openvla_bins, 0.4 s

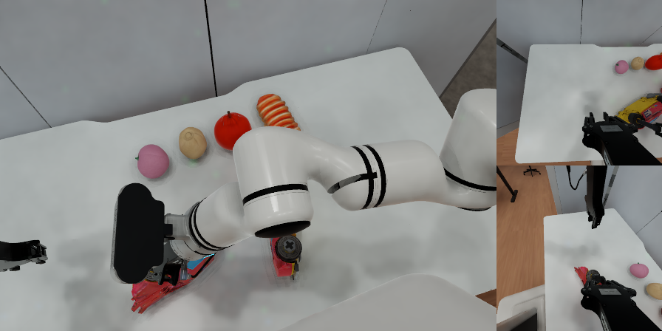R -138 142 585, -49 38 79, -3 -91 42, 20. L -322 138 558, -5 30 95, 96 -25 13, 31. Camera 748, 0 -45 -89

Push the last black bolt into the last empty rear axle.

130 128 130 128 128 128 0 128 128 128 128 128 128 134
